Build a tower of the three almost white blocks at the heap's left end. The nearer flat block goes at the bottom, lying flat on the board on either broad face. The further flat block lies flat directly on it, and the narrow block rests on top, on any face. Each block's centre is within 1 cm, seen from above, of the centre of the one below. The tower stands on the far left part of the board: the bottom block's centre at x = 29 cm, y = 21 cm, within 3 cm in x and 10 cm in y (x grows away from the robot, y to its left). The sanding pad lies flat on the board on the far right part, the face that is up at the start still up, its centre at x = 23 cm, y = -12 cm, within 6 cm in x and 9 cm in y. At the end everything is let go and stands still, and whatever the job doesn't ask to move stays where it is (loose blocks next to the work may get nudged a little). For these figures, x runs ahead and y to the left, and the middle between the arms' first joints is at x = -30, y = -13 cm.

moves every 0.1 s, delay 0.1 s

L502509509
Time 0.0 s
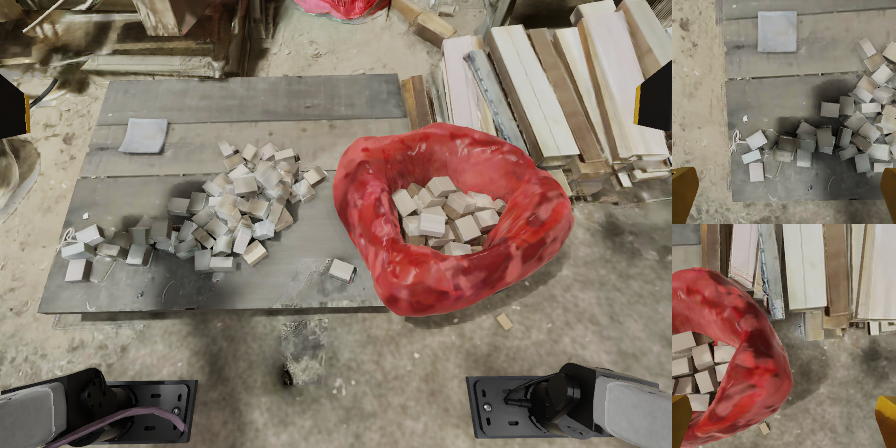C566 R590563310498587549600502501094 L415566308500589546600501499094

L504518517500500499500
L503528524
L501533526
L500535527499500498500
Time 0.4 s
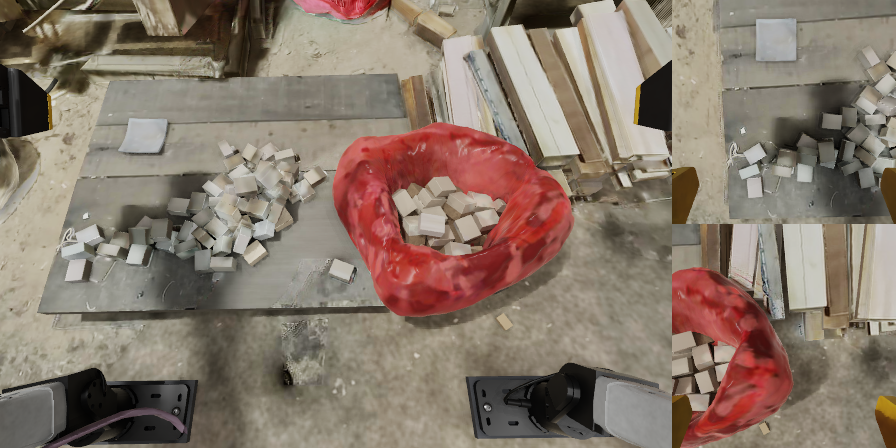C566 R590563310498587549600502501094 L415570313500588547600501498094

L499534526
L500534526
L501534527
L502524517
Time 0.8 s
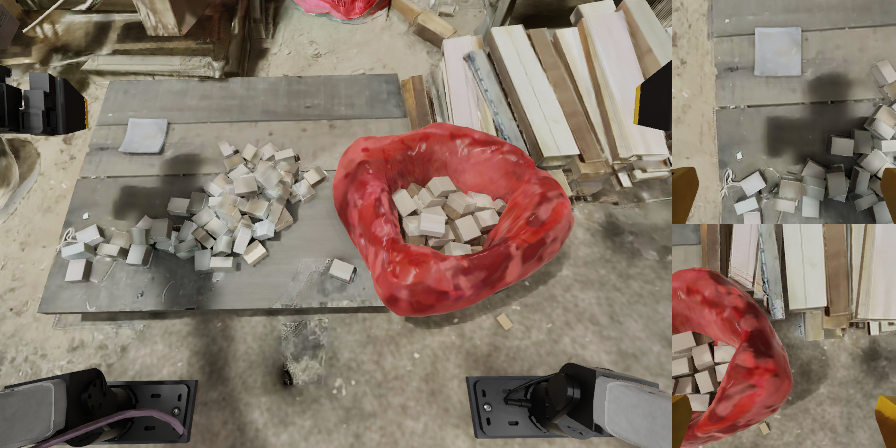C566 R590563310498587549600502501094 L413583324500588547600501499094

L502524516
L501524522
L501531527501501499500
L502527516
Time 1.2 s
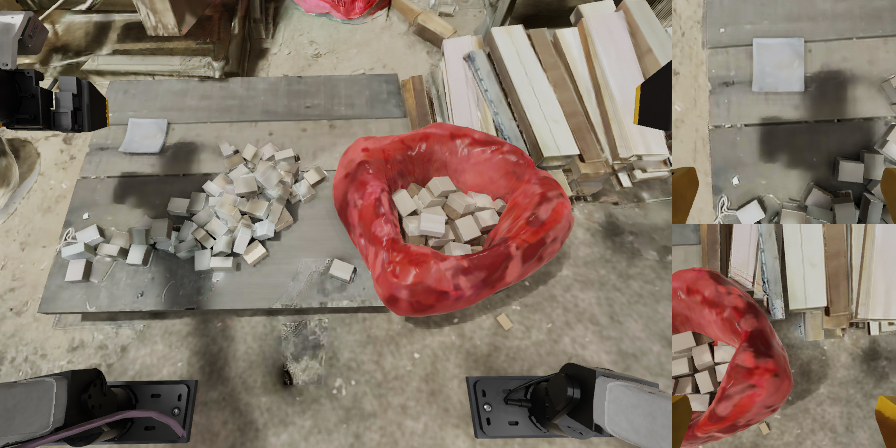C566 R590563310498587549600502501094 L412590331500588548600501498094

L503526515
L502525522
L502532528
L501533530500500498500
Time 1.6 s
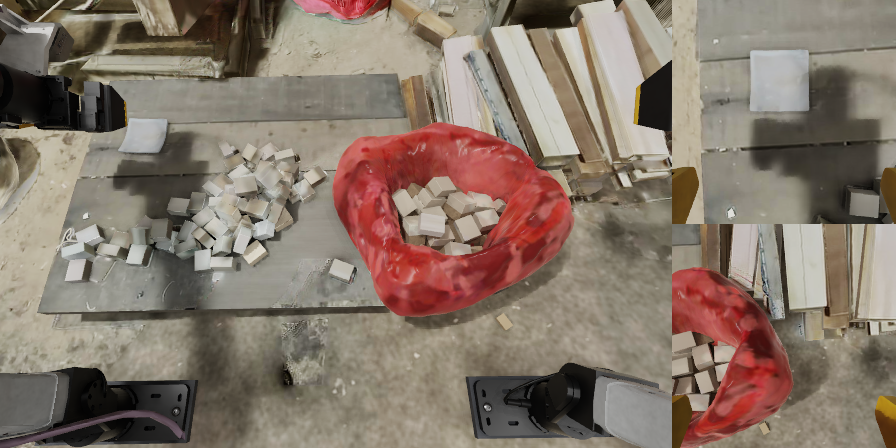C566 R590563310498587549600502501094 L412599339500587549600501498094

L500526534502500499500
L500519534503500499500
L501517531503501499500
L501514531504501499500
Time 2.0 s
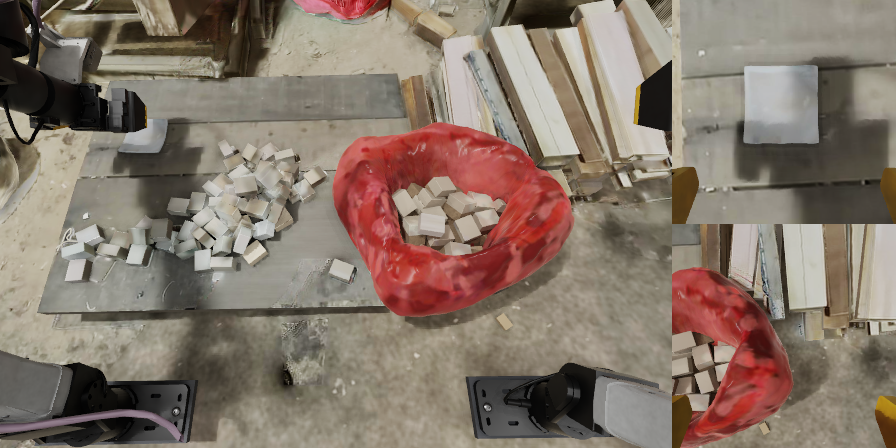C566 R590563310498587549600502501094 L411611348501588548600500498094

L501512529504501499500
L501512526504501499500
L502506520503501499500
L502504514
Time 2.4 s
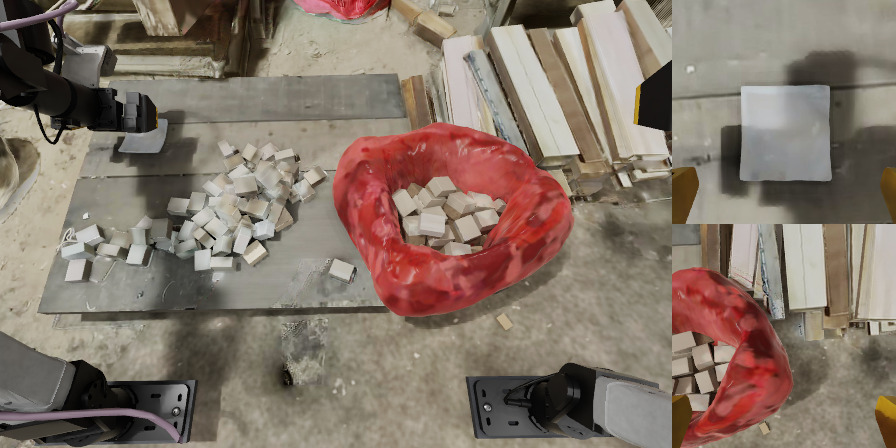C566 R590563310498587549600502501094 L410618354501587549600501498094

L501502511502501499500
L500503509
L500504508
L500504506501501500500
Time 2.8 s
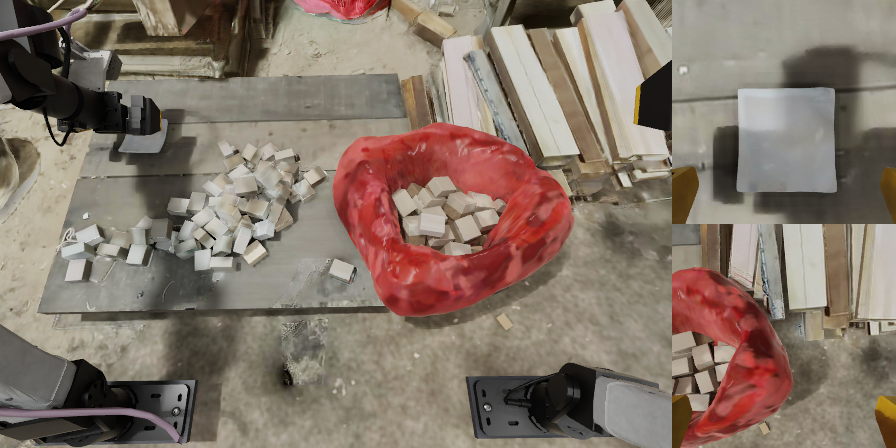C566 R590563310498587549600502501094 L409621355501587549600501498094

L500505504
L499507503500501499500
L499509501499501499500
L499511500
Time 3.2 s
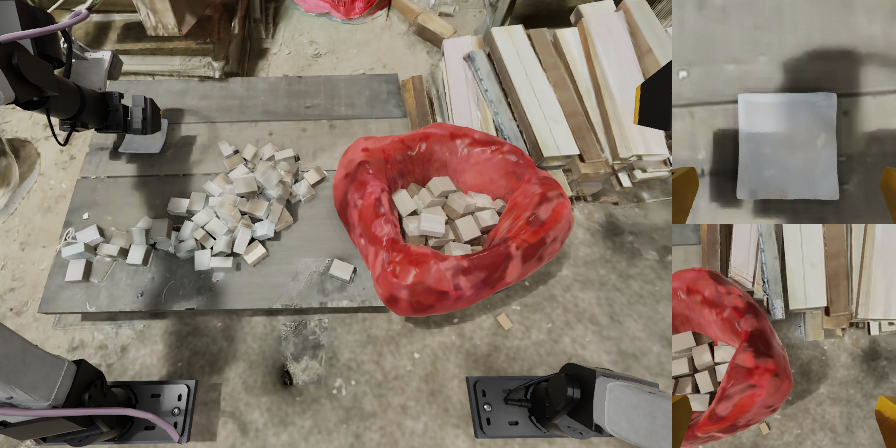C566 R590563309498587549600502501094 L409622356501587549600501498094

L499509500
L500507500
L500506500
L500506500
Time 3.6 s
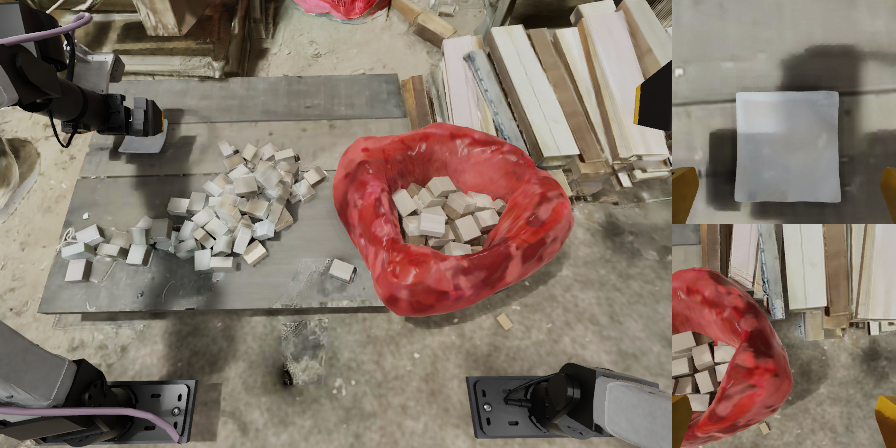C566 R590563309498587549600502501094 L409623356501587549600501498094

L500506500
L500506500
L500506500
L500506500
L500505499
L500503499
hold
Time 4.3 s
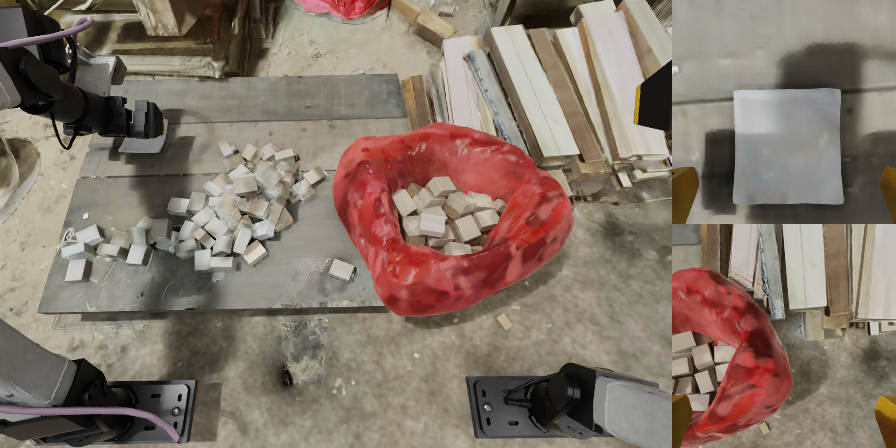C566 R590563309498587549600502501094 L409624356501588548600500497094

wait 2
L502507505499499501500
L503515508499497502500
L503513507499497501500
L501511507500497502500
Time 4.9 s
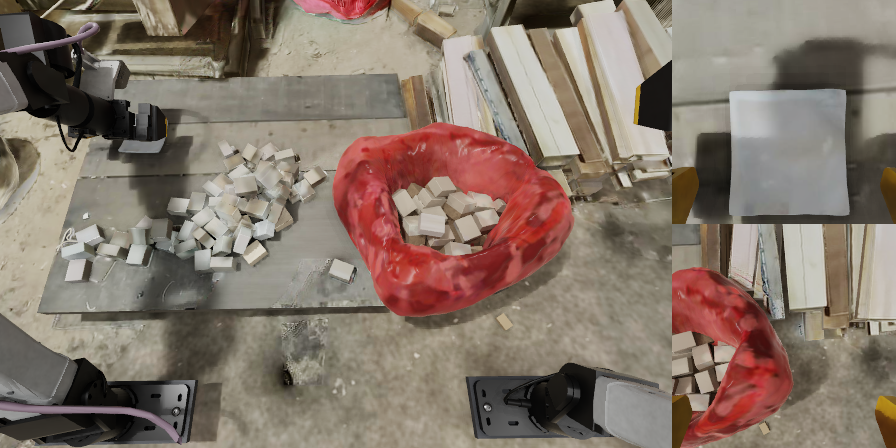C566 R590563309498587549600502501094 L409628357501588547600500497094

L502508508501498502500
L503511508
L504511505
L503509503
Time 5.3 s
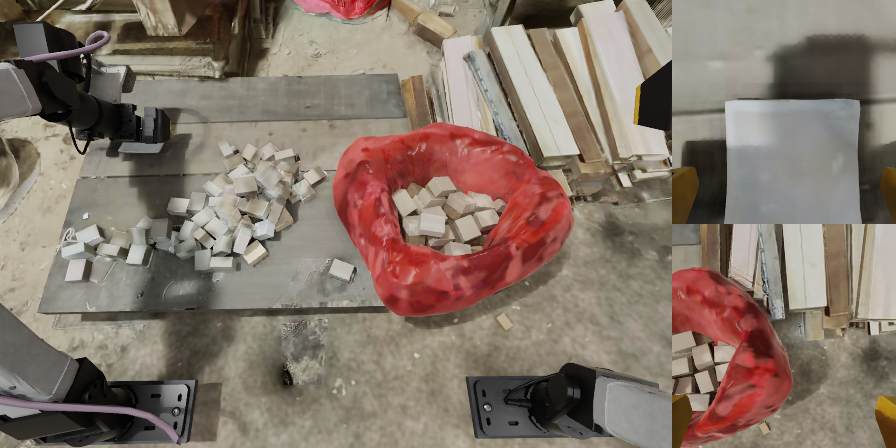C566 R590563309498587549600502501094 L409632359500588548600501498094

L501507503
L501507502500498500500
L500509499499499499500
L499509498
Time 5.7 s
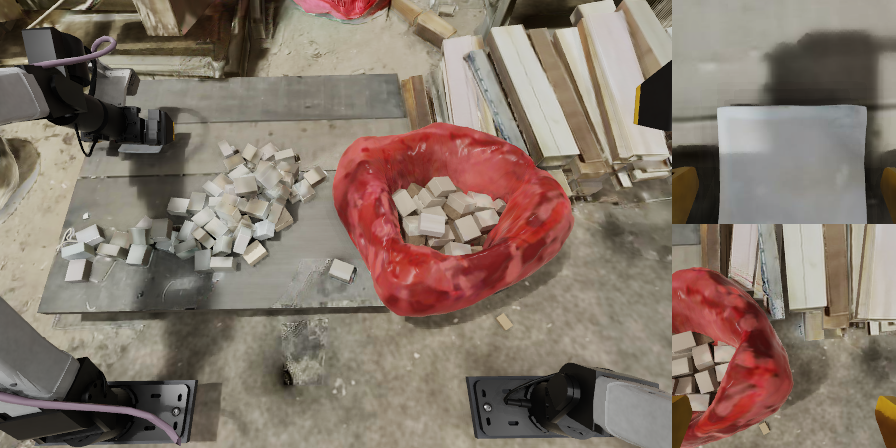C566 R590563309498587549600502501094 L409634360500588548600501497094

L501506499
L502503500
L502501501
hold
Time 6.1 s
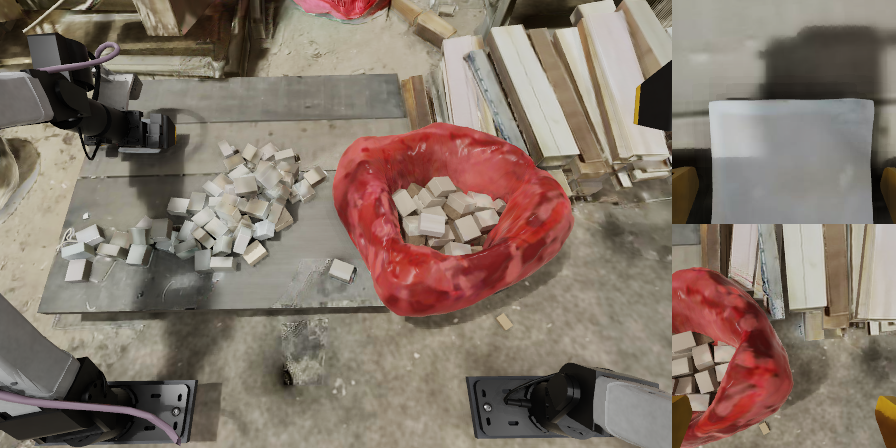C566 R590563309498587549600502501094 L409636359500588547600501498094

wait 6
L500500501500500499472
L500500501500500500472
L500499501500500500488
L500499501500500500491
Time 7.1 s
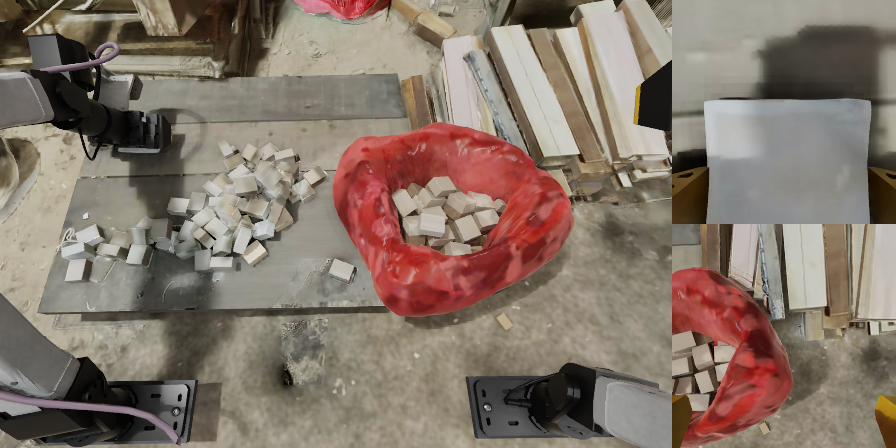C566 R590563309498587549600502501094 L409636359501588547600500498076

L499499501500500500491
L499499501500500500491
L499475505504500501490
L499450510507500502490
L512436514507500502490
L525421521510499504490
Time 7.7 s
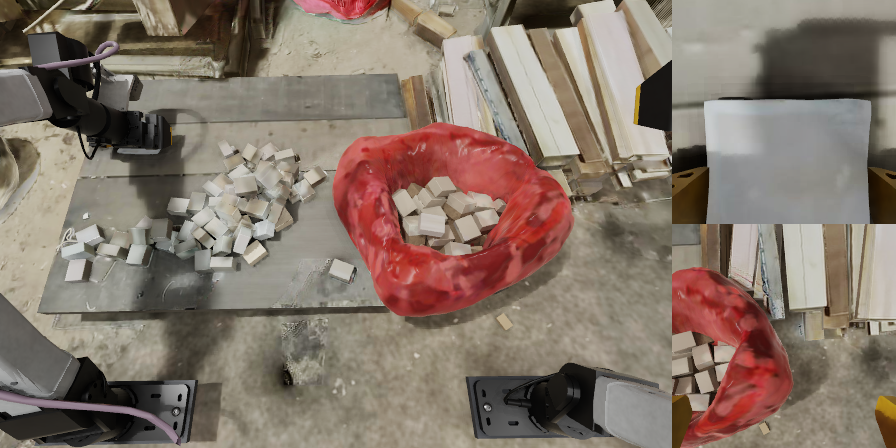C566 R590563309498587549600502501094 L409636358501589545600499498076

L521429521512499504490
L525451519510499503490
L526476514505498502490
L529490513501497502490
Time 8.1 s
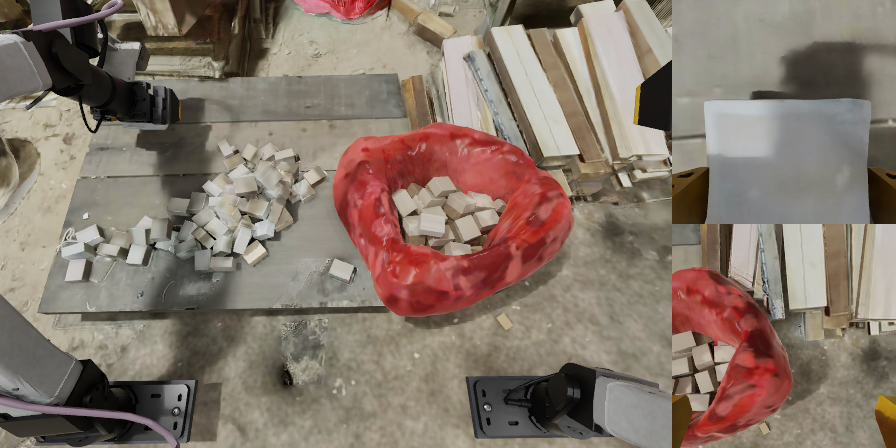C566 R590563309498587549600502501094 L419623363502587549600500496076

L523492513501498502490
L525493513501498502490
L528490513502498502490
L531485516503497502490
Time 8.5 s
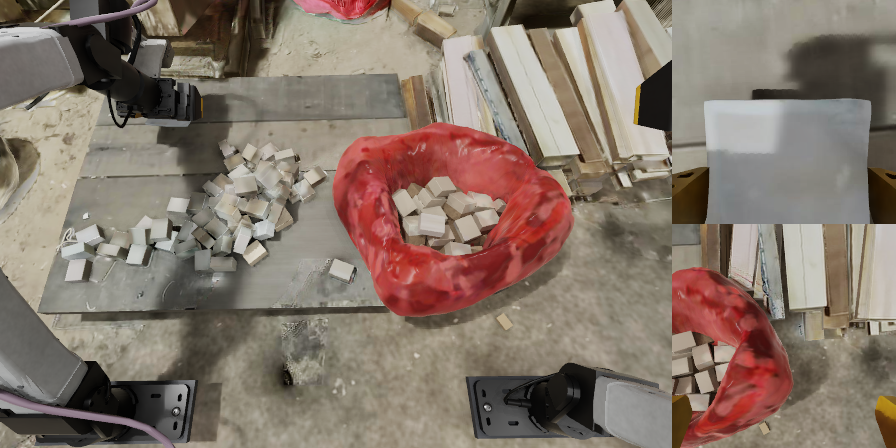C566 R590563309498587549600502501094 L429623365502588547600500496076

L538485515504498502490
L538486515504498502490
L535488513503497502490
L535488512503497502490
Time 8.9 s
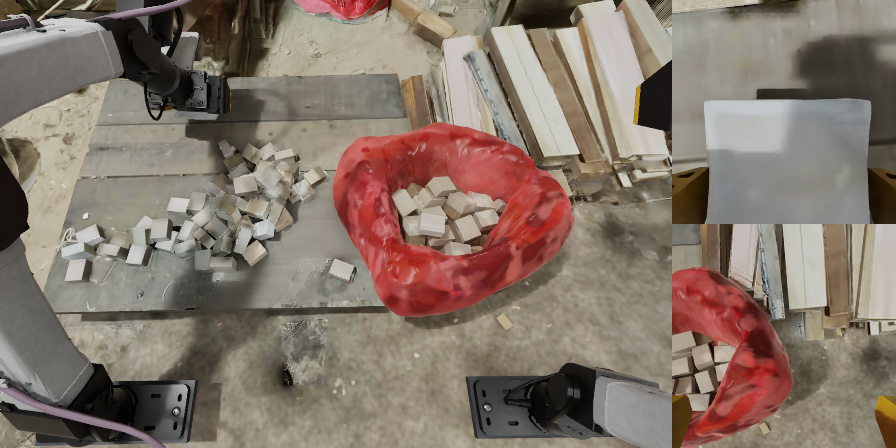C566 R590563309498587549600502501094 L442622369503588548600500494076

L536488511503497502490
L535488510503498502490
L537488510504498501490
L538489509504497501490
